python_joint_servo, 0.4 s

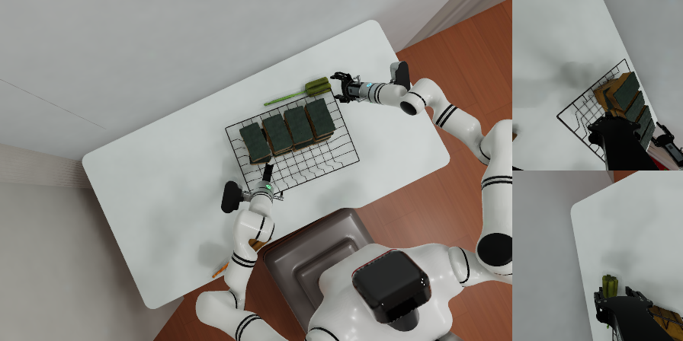R joints 41 79 -134 -58 79 36 112, 527 -270 80, 53 21 -82, -85 16 -50, 61. L joints -35 -103 116 95 -39 -71 -99, 398 61 105, 38 -34 -86, 64 -59 50, 0. Camera 329 139 1225, 7 -4 -100, -49 -87 0
right.servo_j([0.724, 1.374, -2.331, -1.007, 1.376, 0.625, 1.946])
right.gripper.move(0.061)
left.servo_j([-0.616, -1.805, 2.020, 1.652, -0.678, -1.243, -1.722])
left.gripper.move(0.000)

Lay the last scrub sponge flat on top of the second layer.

right.gripper.move(0.062)
left.servo_j([-0.582, -1.833, 2.055, 1.590, -0.648, -1.166, -1.690])
